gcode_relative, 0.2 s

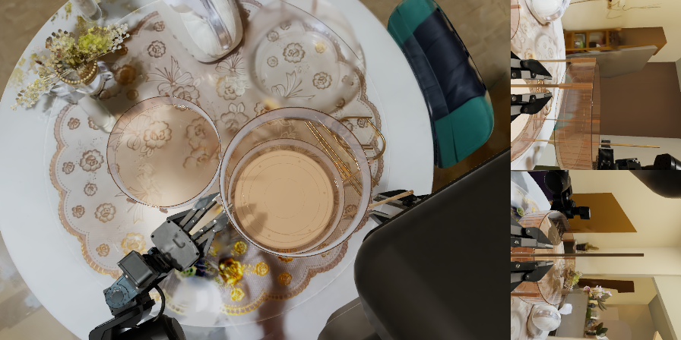R 129 -84 273, 73 69 0, 69 -73 0, 19. L 261 119 176, 24 -97 1, -97 -24 0, 19. Camera 172 104 887, 16 -9 -98, -50 -87 0

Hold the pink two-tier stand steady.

T1 G91 G1 X-0.5 Y0.5 Z-0.4 A0.0 B0.0 C0.0 S22.1
T2 G91 G1 X0.0 Y0.0 Z0.0 A0.0 B0.0 C0.0 S21.7
